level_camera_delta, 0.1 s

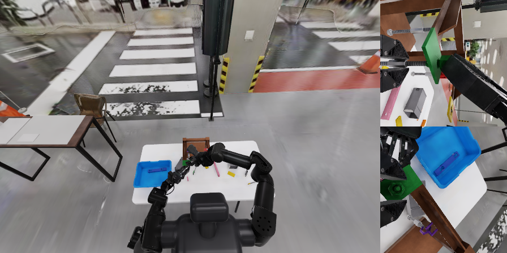R -44 1084 574, -49 79 36, 59 0 81, 32. L -54 1172 568, 69 13 72, 72 0 -69, 13. Camera 1376, -2 76 65, 100 3 0

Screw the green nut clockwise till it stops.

R499496500500500500501 L500500500500500500487
